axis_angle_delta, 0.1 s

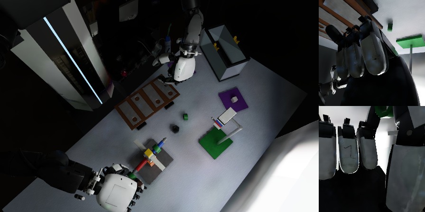R 466 -102 174, -14 75 -65, -99 -17 1, 27, tips 39 94 67, 40 43 72, 23 74 8, 39 72 -5, 53 72 -17. L 219 224 151, -50 -79 -35, 75 -20 -64, 43, tips 29 -106 73, 31 -38 76, 19 -74 9, 32 -73 -5, 47 -73 -20. Camera 541 -50 857, -27 23 -93, 65 76 0

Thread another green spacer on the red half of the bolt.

right position: -0.1 0.9 0.0; rotation: 0.45 0.10 0.88 0.2; gripper: 0.0; thumb: 0.0 0.0 0.0; index: 0.0 0.0 0.0
left position: 0.0 0.0 0.0; gripper: 4.8; thumb: 0.0 0.1 0.0; index: 0.0 -0.1 0.0
